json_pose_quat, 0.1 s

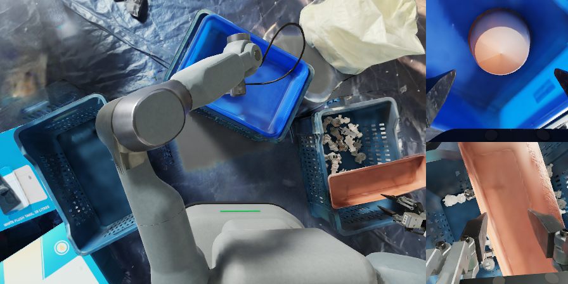R 96 -491 353, 27 38 -89, 96 -8 26, 45. L 556 88 299, 16 3 -99, -17 99 0, 101. Camera 297 218 1253, 1 -11 -99, 0 -99 11
{"right": {"position": [0.096, -0.491, 0.353], "rotation": [0.042, -0.696, -0.677, -0.234], "gripper": 0.045}, "left": {"position": [0.556, 0.088, 0.299], "rotation": [0.079, -0.083, 0.993, 0.009], "gripper": 0.101}}

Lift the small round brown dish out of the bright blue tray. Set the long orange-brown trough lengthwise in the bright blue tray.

{"right": {"position": [0.094, -0.520, 0.339], "rotation": [0.039, -0.662, -0.713, -0.229]}, "left": {"position": [0.561, 0.087, 0.279], "rotation": [0.078, -0.086, 0.993, 0.006]}}
